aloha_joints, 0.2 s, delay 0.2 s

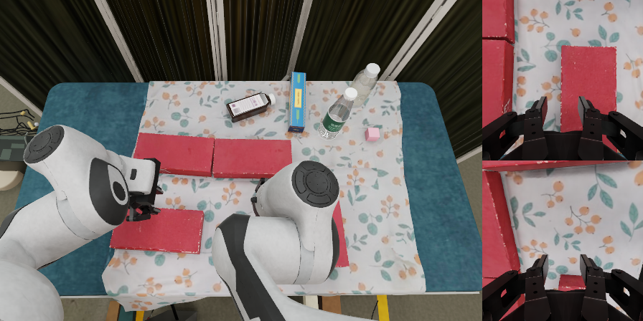R joints -7 -15 36 -156 32 149 46, 373 -49 155, 8 19 -98, -100 -1 -8, 40. L joints 41 -17 -45 -154 -38 135 73, 394 203 149, 0 -24 -97, -100 0 0, 40. Camera 222 -9 852, 38 0 -93, 4 -100 1
[0.724, -0.290, -0.778, -2.685, -0.666, 2.361, 1.270, 0.47, -0.121, -0.261, 0.621, -2.728, 0.561, 2.606, 0.799, 0.47]

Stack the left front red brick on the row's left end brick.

[0.791, -0.361, -0.682, -2.750, -0.565, 2.342, 1.373, 0.46, -0.121, -0.219, 0.730, -2.679, 0.483, 2.592, 1.000, 0.41]
